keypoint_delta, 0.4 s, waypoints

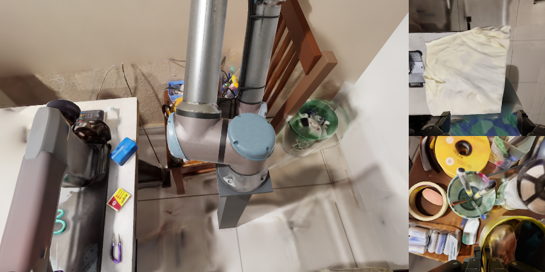R 29 922 578, 6 100 3, 88 -7 47, 7. L -200 351 -346, -46 89 -6, 8 -3 -100, 87. Camera 765, -1 87 49, 100 1 0

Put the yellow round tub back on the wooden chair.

R507549506507499504494500497
